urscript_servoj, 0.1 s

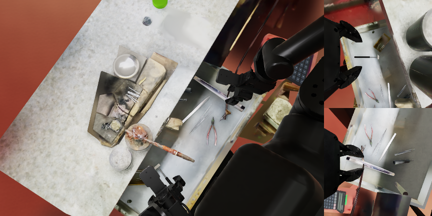R joints -73 -99 138 -130 -77 21 -29, 97 -370 -137, 14 3 -99, 27 -96 1, 41. L joints -55 52 -110 -141 114 9 80, 145 98 -65, 13 -5 -99, -34 -94 0, 91. Camera 212 8 875, 10 -17 -98, -86 -51 0
servoj([-1.2718, -1.7339, 2.4142, -2.2721, -1.3425, 0.3687, -0.5010]) # right
rq_move(155) # right
servoj([-0.9535, 0.9016, -1.9219, -2.4560, 1.9831, 0.1629, 1.3949]) # left
rq_move(36) # left

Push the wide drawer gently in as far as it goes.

servoj([-1.2172, -1.7596, 2.4356, -2.3032, -1.1299, 0.3750, -0.4516]) # right
rq_move(154) # right
